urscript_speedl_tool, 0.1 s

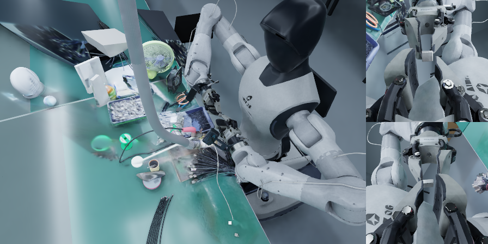R 149 834 648, 34 0 -94, -43 89 -15, 11. L 163 837 623, -35 0 94, 43 -89 16, 20. Camera 1121, 0 81 58, 100 0 0

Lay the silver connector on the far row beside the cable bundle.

speedl(in_tool([0.000, 0.005, 0.001, 0.00, 0.00, 0.00]), a=5) # right
rq_move(255) # right
speedl(in_tool([-0.004, 0.005, 0.004, -0.01, 0.02, 0.01]), a=5) # left
rq_move(255) # left
